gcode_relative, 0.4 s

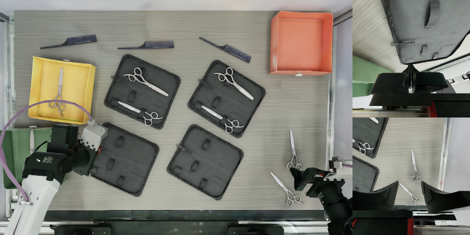R 262 -427 118, 62 1 -79, -2 -100 -3, 67. L 265 263 52, -10 -19 -98, -39 -89 21, 0. Camera 450 -5 844, -3 -2 -100, 1 -100 2

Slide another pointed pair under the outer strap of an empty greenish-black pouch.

T1 G91 G1 X-6.1 Y-1.3 Z-52.4 A0.1 B0.2 C-1.1 S69.1
